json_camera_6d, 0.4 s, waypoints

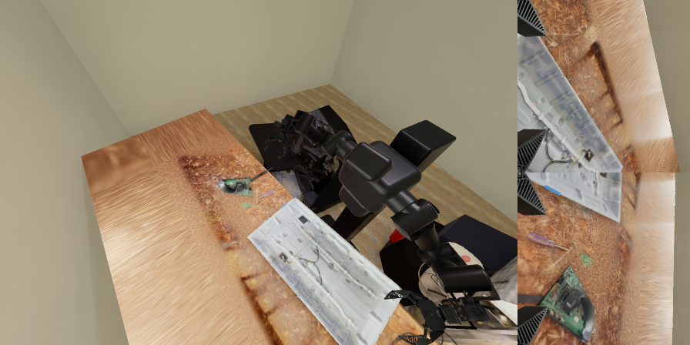R 74 -98 1218, -46 88 14, -76 -47 44, 102. L 466 526 714, -80 39 45, -5 -80 60, 103. Camera 1139, 0 -62 -78
{"right": {"position": [0.074, -0.098, 1.218], "rotation": [-0.451, -0.100, -0.887, -0.762, -0.473, 0.442], "gripper": 0.102}, "left": {"position": [0.466, 0.526, 0.714], "rotation": [-0.592, -0.463, -0.659, -0.050, -0.795, 0.604], "gripper": 0.103}}

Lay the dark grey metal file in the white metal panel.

{"right": {"position": [0.029, -0.063, 1.278], "rotation": [-0.562, 0.318, -0.763, -0.826, -0.265, 0.498], "gripper": 0.076}, "left": {"position": [0.466, 0.526, 0.714], "rotation": [-0.592, -0.463, -0.659, -0.050, -0.795, 0.604], "gripper": 0.103}}
